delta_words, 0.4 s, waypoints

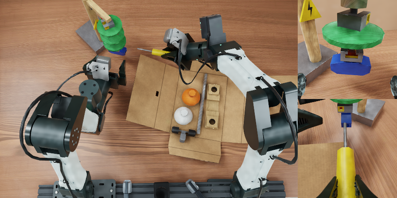R 20 765 418, -83 51 23, 25 -2 97, 20. L -171 791 408, 22 16 96, 98 -1 -22, 85. Camera 890, -4 95 32, 100 5 0

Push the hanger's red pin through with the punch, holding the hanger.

R left 5 up 1 near 9 tipnear 1 ccw 1 tipleft 1 close 20 L right 2 down 14 near 5 tipnear 2 cw 1 tipleft 1 open 1
